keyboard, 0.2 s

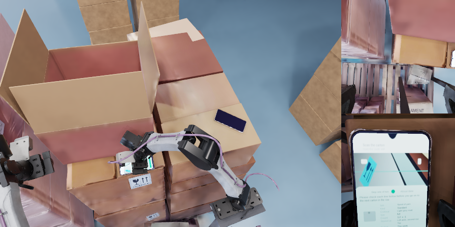R -166 1008 417, -33 94 1, -20 -8 98, 86. L -440 705 281, -15 88 46, 94 -2 34, 90. Camera 1024, 0 82 57, 100 0 0

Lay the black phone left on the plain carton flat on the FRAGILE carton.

R> r11 z4
